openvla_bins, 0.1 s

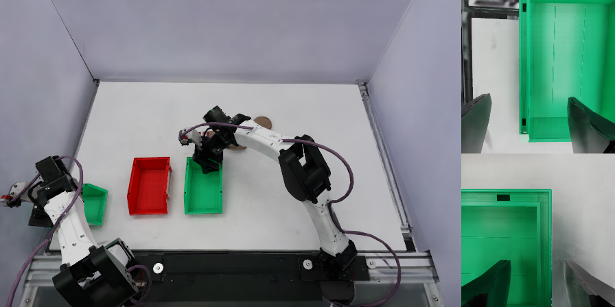R -89 36 1037, -64 47 61, -2 -80 59, 45. L -482 176 868, -65 39 65, -5 -87 48, 62. Camera 946, 1 -52 -85

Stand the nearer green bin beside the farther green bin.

128 128 128 128 128 128 184 126 133 137 128 129 128 183
